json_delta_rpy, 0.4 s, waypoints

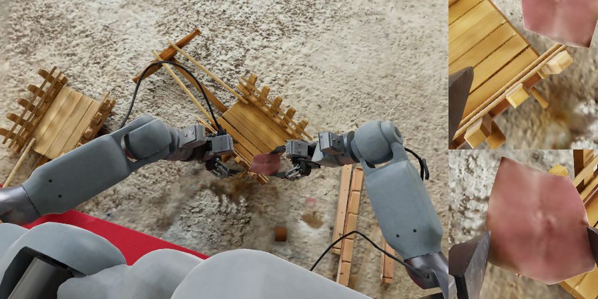R 387 44 195, -25 63 -73, 93 38 1, 61. L 361 135 217, 34 -59 -74, -87 -50 0, 80. Camera 97 59 1196, 26 12 -96, 40 -92 0

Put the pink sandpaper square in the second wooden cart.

{"right": {"position": {"x": 3.3, "y": 39.9, "z": -4.8}, "rotation": {"roll": -1.1, "pitch": 0.3, "yaw": 7.8}, "grip": 0.20}, "left": {"position": {"x": 0.4, "y": -0.3, "z": 0.5}, "rotation": {"roll": -0.1, "pitch": -0.1, "yaw": 0.0}}}
